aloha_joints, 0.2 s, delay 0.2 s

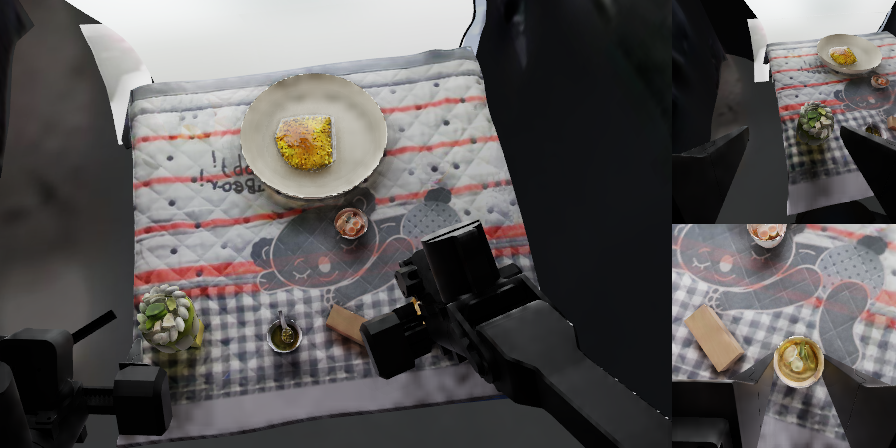R joints 18 100 55 -20 -1 0, 367 -133 34, 41 14 -90, 31 -95 -1, 37. L joints -4 62 37 -13 3 2, 328 219 153, 78 -10 -62, -13 -99 0, 86. Camera 153 0 766, 42 -5 -91, -10 -100 0
[-0.073, 1.080, 0.638, -0.231, 0.045, 0.033, 1.00, 0.306, 1.743, 0.963, -0.341, -0.009, -0.007, 0.43]

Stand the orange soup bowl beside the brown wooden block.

[-0.073, 1.080, 0.637, -0.229, 0.045, 0.033, 1.00, 0.306, 1.767, 0.941, -0.296, -0.010, -0.007, 0.32]
